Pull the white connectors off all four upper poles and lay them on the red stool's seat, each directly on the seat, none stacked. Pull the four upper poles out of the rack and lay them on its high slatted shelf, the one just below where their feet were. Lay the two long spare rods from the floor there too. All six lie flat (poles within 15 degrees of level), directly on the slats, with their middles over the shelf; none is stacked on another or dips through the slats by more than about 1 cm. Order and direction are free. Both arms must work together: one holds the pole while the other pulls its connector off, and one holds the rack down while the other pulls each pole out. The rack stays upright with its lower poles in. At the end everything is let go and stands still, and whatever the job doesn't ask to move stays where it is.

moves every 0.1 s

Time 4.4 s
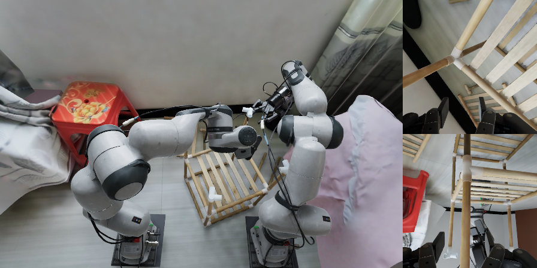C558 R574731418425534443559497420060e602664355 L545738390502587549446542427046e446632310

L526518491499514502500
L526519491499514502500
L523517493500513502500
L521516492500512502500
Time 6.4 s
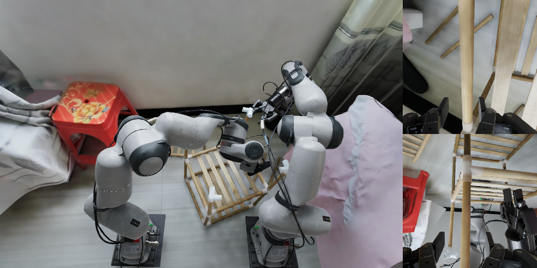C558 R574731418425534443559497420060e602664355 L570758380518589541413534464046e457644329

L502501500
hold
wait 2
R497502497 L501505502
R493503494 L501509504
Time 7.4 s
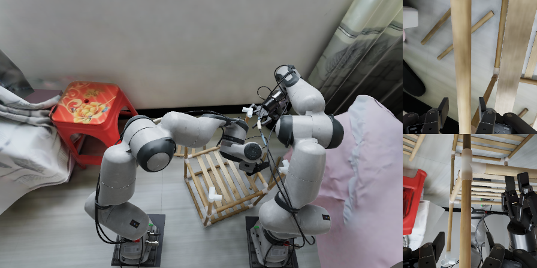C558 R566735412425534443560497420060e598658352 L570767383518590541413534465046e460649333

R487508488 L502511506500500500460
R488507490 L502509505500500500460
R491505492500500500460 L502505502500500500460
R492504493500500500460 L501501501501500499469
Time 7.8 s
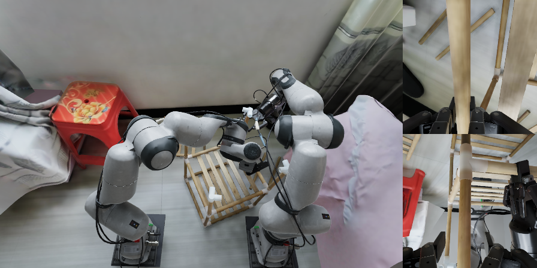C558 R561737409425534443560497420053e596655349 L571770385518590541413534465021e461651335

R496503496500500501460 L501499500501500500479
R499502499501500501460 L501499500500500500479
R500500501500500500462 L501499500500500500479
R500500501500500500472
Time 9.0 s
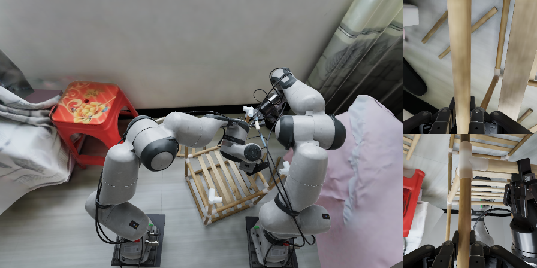C558 R561735408426536443560497420018e596653347 L572769385519589542413535466021e461650335

R498479500 L496508496
R499479499 L496507495
R499484499 L496505495
R499488499 L497505495
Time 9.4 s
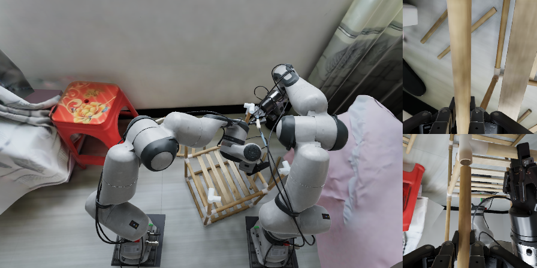C558 R560728408425534443560497420018e596652346 L571770385519589542413535465021e461650335

R500495501 L498503496
R500494500 L498503496
R500494501 L498503496
R500496501 L498503496
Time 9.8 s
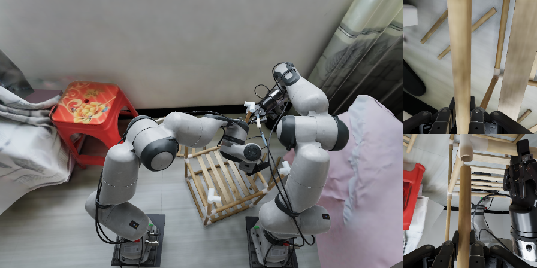C558 R560726408425535443560497420018e596651345 L571769385519589542413535465021e461650335

L498503497
L498503497
L498503498
L498503498
L498503498
L498503498
L498503498
L498503498
L498503498
L498503498
L498503498
L498503498
R498502505503501501490 L498503498499500500525
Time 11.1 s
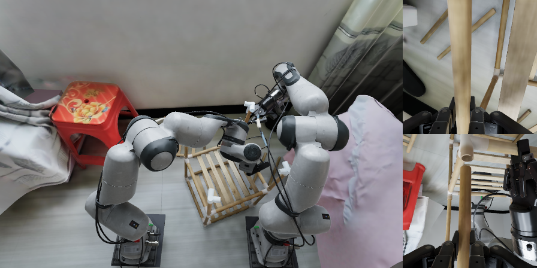C558 R560726408425534443560498420018e596651345 L571769385519589541413535465021e461650335

R495505510505502502490 L498502498499500500525
R491511517508504502490 L498502498499500500524
R488516521510505502490 L500498502501500500515
R487519522510505502490 L500488500501500500505
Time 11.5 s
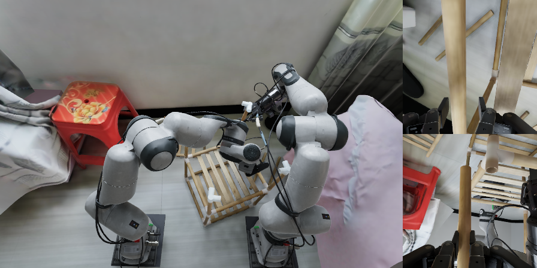C558 R557731416421539453555510417018e596652346 L571770384519589541413534465046e461649334

R487519520510504502490 L497482496502501501500
R490517517508504502490 L491471495504503503500
R492514514506503501490 L488466497507504504500
R494510510505502501490 L488470499506504504500
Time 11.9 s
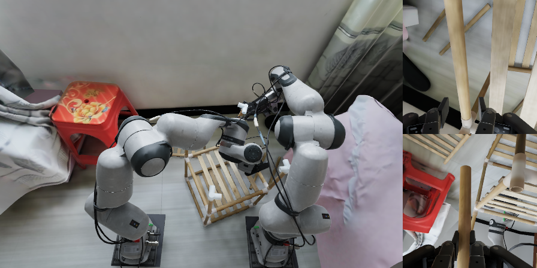C558 R553737423418541461550520416018e595653347 L568758382517587546410533472046e457643327

R493511511505502501490 L488473505508506506500
R493512512505503501490 L486473511510508508500
R495510508504502501490 L490479511509505505500
R495508506504501501490 L490479510509505505500
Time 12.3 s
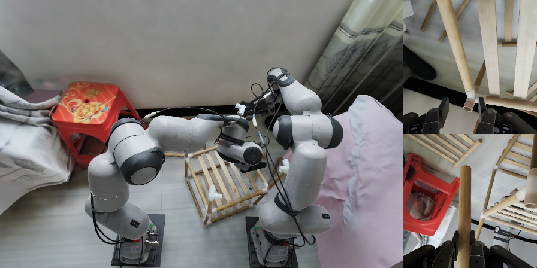C558 R551741428416542466547526416018e594654349 L563748386515582556405527485046e453638320

R495508509504502500490 L488478514511508508500
R496508507503502500490 L490479513508505505500
R496508505503501500490 L490479511508505505540
R496508507504501501490 L488478515510508508540
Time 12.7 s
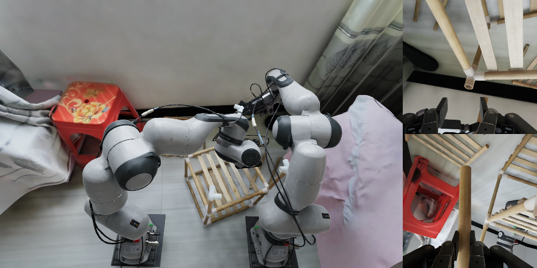C558 R549744431415543470545530416018e594655349 L559739392513575565402519498054e451636316

R496507506503501500490 L489479514509505505540
R496507505502501500490 L489479512509505505530
R497506507503502500490 L488477516510508508520
R497505505 L490479515508505505510
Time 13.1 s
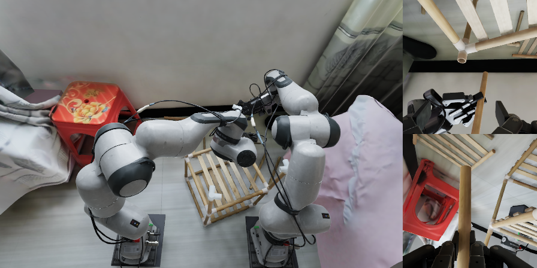C558 R548746433414544473543533416018e594656350 L554730398513566574401509509089e448633311

R497506503502501500490 L490479513508505505500
R497506505503501500490 L489478515511508508500
R498505504 L490479513509505506500
R498505503502500500490 L491481512507505505500
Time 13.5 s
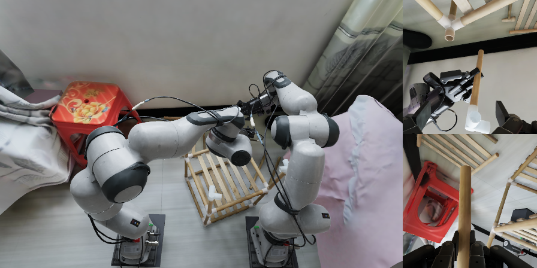C558 R547748435414544475542536417018e593657351 L551722403514557581402498518089e445632307

R498505503 L492483513508506507500
R497505504502501500490 L490482515509506506500
R498503502 L496491506504504503500
L497493506503503502500
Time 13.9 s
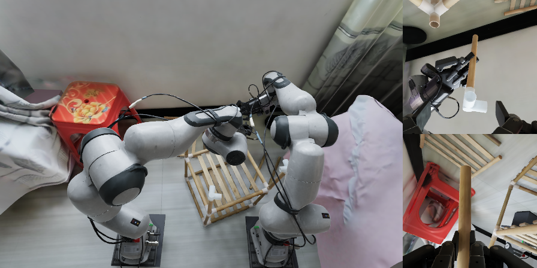C558 R546749436413544477541537417018e593657351 L548716408516551585404489525089e444631305

L497491509504503503500
L496489509505503503500
L497492506504503503500
L497493505503502502500
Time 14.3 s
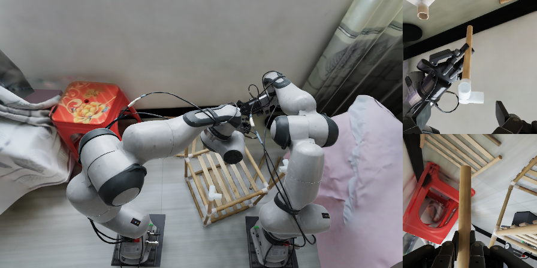C558 R546749436413544477541537417018e593657351 L547713411517546587405483528089e443631305

L498496504
L499495504502502501500
L499494505503502502500
L497494506503502502500
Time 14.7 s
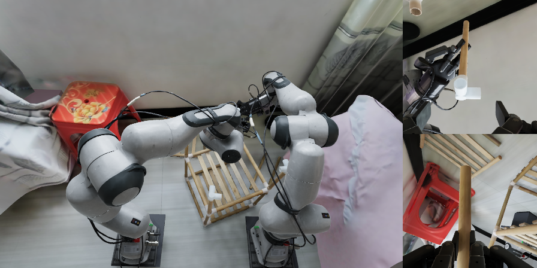C558 R546749436413544477541537417018e593657351 L546712413518544588407479529089e443631305

L498495504502502502500
L499496501
L500498500
hold
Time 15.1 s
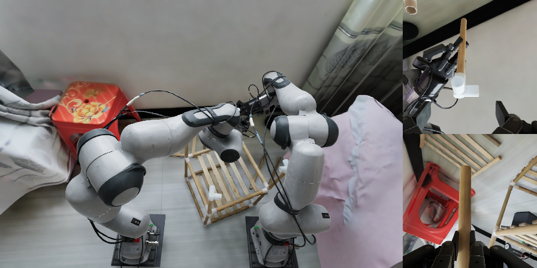C558 R546749436413544477541537417018e593657351 L546711413518543588407478530089e442631305

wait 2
L501502506
L501505511500499499500
L503511519
L504513524501499499500
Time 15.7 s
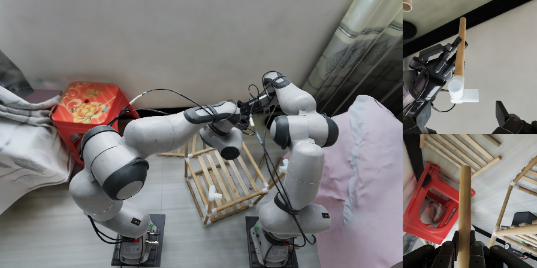C558 R546749436413544477541537417018e593657351 L546714419518543588407479529089e444632309

L504511522
L503509518500499499500
L503505514500499499460
L503505513501499500460
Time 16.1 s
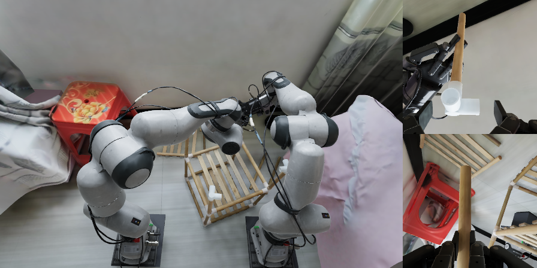C558 R546749436413544477541537417018e593657351 L547718426517543589406479528080e446634316

L502504507501499500460
L501501502500500500460
L500498499500500500460
L499499500500500500460
